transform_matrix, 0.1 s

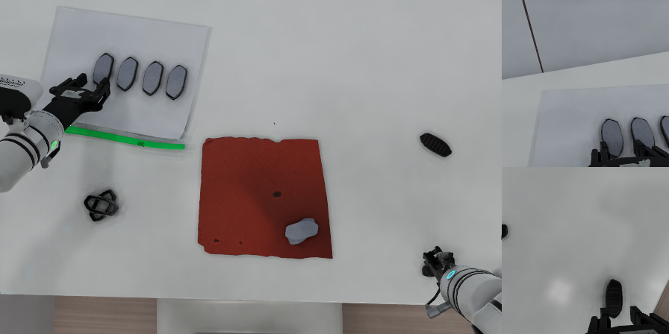R 191 -370 43, 1 0 -100, -86 -51 0, 31. L 497 213 41, 67 -13 -73, -18 -98 1, 37. Camera 282 -191 843, 9 14 -99, 3 -99 -14
right matrix: 0.506 -0.862 0.006 0.191 -0.863 -0.506 -0.001 -0.370 0.003 -0.005 -1.000 0.043; gripper: 0.031
left matrix: 0.723 -0.183 0.667 0.497 -0.131 -0.983 -0.128 0.213 0.679 0.005 -0.734 0.041; gripper: 0.037

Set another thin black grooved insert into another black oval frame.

right gripper: 0.032
left matrix: 0.721 -0.181 0.668 0.493 -0.132 -0.983 -0.124 0.215 0.680 0.002 -0.733 0.048; gripper: 0.036
